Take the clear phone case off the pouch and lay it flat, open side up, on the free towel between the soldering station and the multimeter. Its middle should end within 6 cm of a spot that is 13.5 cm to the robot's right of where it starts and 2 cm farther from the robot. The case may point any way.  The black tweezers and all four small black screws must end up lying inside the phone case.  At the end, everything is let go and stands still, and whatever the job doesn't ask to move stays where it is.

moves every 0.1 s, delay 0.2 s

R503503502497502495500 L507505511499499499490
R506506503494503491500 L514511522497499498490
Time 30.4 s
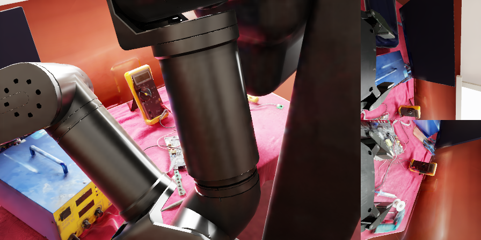C535 R529629494426560531537498593108e619568411 L408596385455557569583498556107e503592322

R505503505495503490500e511498526 L520512530497500498483
R506504506495503490500e511498530 L519511530497500498488
R506505503494502489500 L520511530498500498484e497502506
R505505505494503490500 L519511530498499498489e497502507
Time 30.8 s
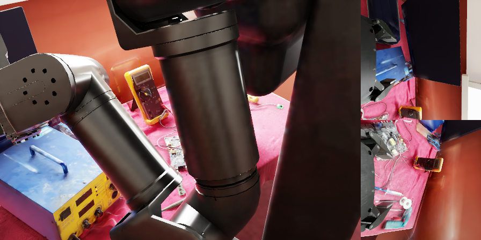C535 R532632495436571529542501591108e620569417 L413601392454561565581499558093e503593324

R504503506494503491500 L520511528497499497484
R505503507494503490500e493511528 L520510530497500498489
R504503507495503490500e491512530 L519511530497500498484
R504503508495503490500 L519513530497500497489
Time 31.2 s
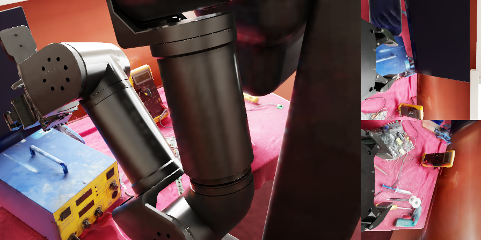C535 R535636496450583523546503589108e619572427 L419606403454565561579499561074e503594328

R504504506494503490500 L518513530497499497483
R503504507495503490500 L519514529497499498488
R503505506495503490500 L519516528497499498481
R503505506494503491500 L519517527497499497487
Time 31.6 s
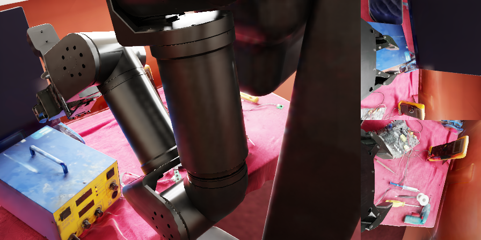C535 R539638498465592518551503586108e614577438 L426611414455569556578500563056e503595336

R507504508494504489500 L516519524496499497482
R511504509493505487500e501476562 L513520522496498497488
R513504510492506486500e495477561 L513524520495495496492
R513504511491506485500e488481555 L510525516495492495500
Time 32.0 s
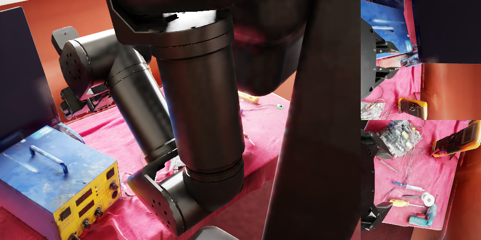C535 R540641499477596512554502584108e611576453 L434618425457574552577500564035e502595341

R514505511491506484500e485482550 L508529513495491494500
R512506511492505486500e486479545 L506532511494491494500
R506504507496503492500 L507534510494492494500
R502502502 L507534509494492494500
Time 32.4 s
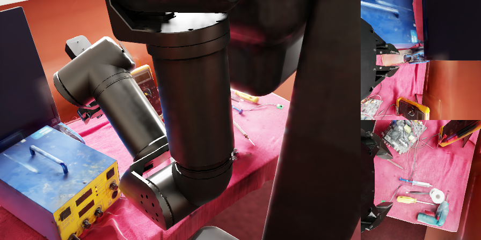C535 R544643501496600502560501580108e608569470 L438629432457580542569499572030e498596344

L508534507494492493500
Re507482512 L508534507494492493500
Re508477515 L504521504497496497500
R504500501 L503518504498497498500
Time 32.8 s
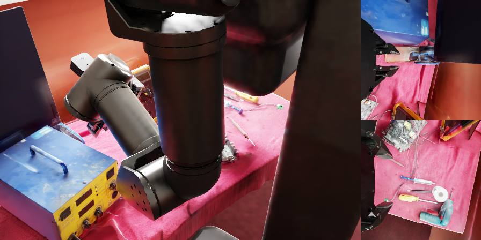C535 R545644502500600500562500578108e607565476 L441642436460587530559499581030e495596348

R500501498 L502520503497496497500e489499502
Re505481512 L504521503497497497500e487499502
Re505477515 L501513501
R503500500 L502510500
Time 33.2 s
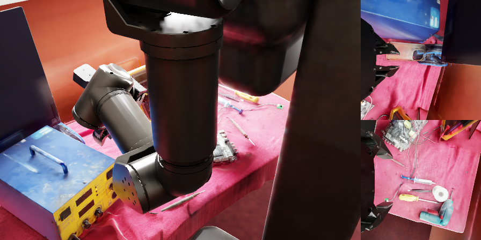C535 R545644502500600500562500579108e608561479 L442650437463589525554499584030e492595349

L500511500e486499494
L500512499e482499493
Re502484510 L499510499
Re502485509 L501507501
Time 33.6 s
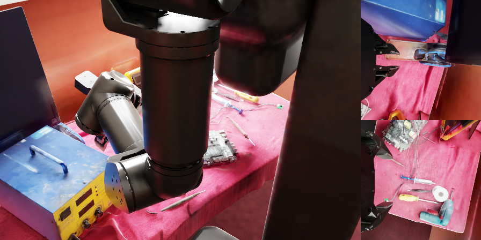C535 R545644502501600500562499579108e609557481 L442655437463590524553499585030e488595348

R502500501 L501506500
L500506500e483498495
L500506500e479497494
L499506499
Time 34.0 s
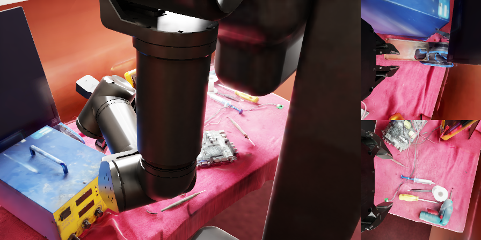C535 R545644502501600500562499579108e609554483 L443658438463590524553499585030e485595347

L501504500
Re501493504 L500502500
Re501493504 Le493499499
Le493499499
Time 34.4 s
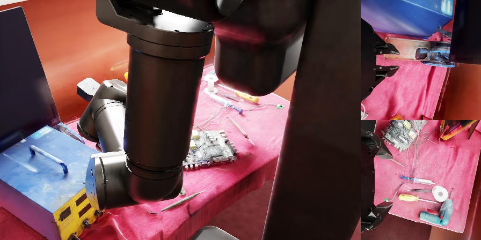C535 R545644502500600500562500579108e609553484 L443660438463590524554500584030e481594345

hold
hold
hold
hold
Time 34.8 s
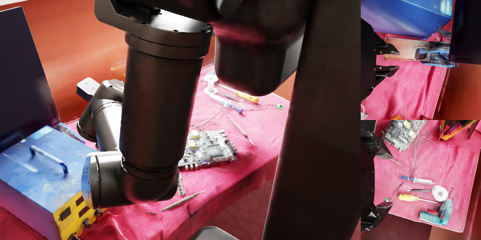C535 R545644502501600500562499579108e609552485 L442659438463590524554500584030e479594345

hold
hold
hold
hold
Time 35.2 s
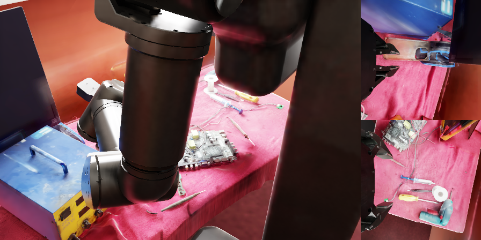C535 R545644502500600500562499579108e609552485 L442660438463590524554500584030e479594345

L500502500
L500505500
L500505500500501500500
L500505500500502500500e487497498
L499505500e485496497
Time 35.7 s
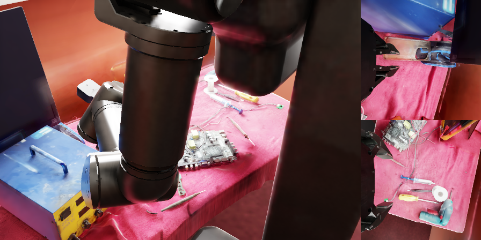C535 R545644502500600500562499579108e609552485 L443661438463590524554500584030e479594344

L498505499499502501500
L500505501
L500505501500502500500
L499505500
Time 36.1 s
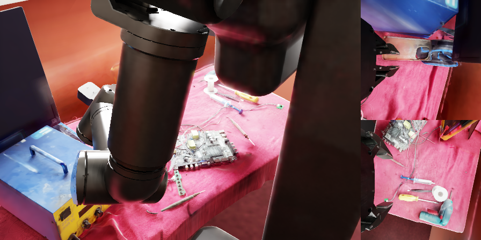C535 R545644502500600500562499579108e609552485 L442663438463590524555500583030e475593344

L499505500e491497499
L500505500e491497499
L499505500
L500505500
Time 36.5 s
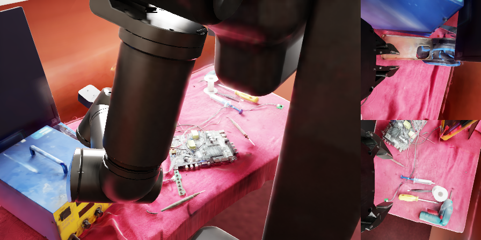C535 R545644502500600500562499579108e609552485 L442665438464590525556500583030e473593344

L500505500
L500504500
L500504501
L500500500
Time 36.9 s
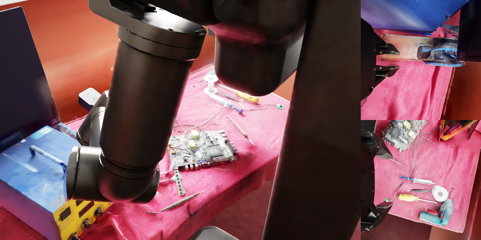C535 R545644502500600500562499579108e609552485 L442667438464590525557500583030e472592344

L500500500
L500500500
hold
L500499500500500500485
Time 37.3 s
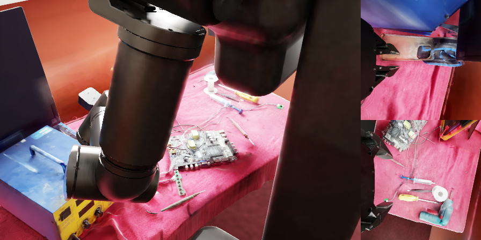C535 R545644502500600500562499579108e609552485 L442667438464590525557500582030e472592344

L500498500500500500485
L501498500500500500474
L501499500500500500482
L501499500500500500492
